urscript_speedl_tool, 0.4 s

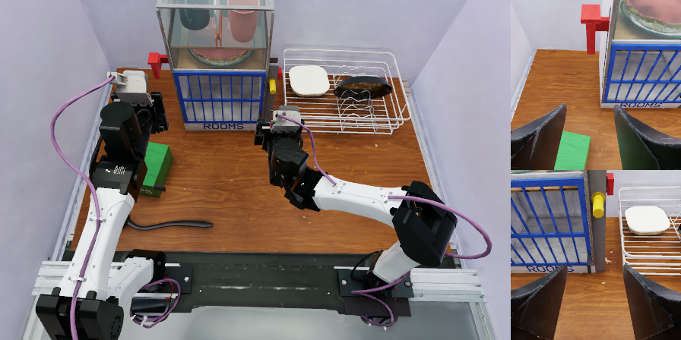R 81 687 529, -4 -1 100, 100 3 4, 60. L -225 620 519, -2 13 99, 100 0 2, 50. Camera 934, 4 87 48, 100 -5 0

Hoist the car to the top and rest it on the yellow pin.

speedl(in_tool([0.002, -0.002, 0.003, 0.01, 0.01, -0.01]), a=5) # right
rq_move(75) # right
speedl(in_tool([0.003, 0.000, 0.002, -0.01, 0.00, 0.00]), a=5) # left
rq_move(105) # left
